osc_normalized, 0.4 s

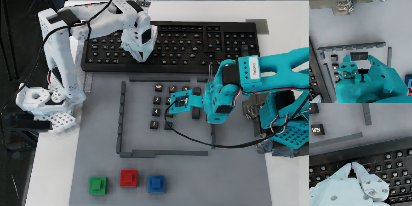R -147 -92 24, 0 0 -100, -15 -99 0, 0. L -2 81 57, -1 -1 -100, 100 -4 -1, 34. Camera 228 -9 582, -42 -5 -91, -8 100 -1

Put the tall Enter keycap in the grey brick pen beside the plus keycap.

[0.000, 0.000, 0.000, 0.000, 0.000, 0.000, 1.00, 0.161, -0.110, -0.091, -0.005, -0.005, -0.011, 1.00]
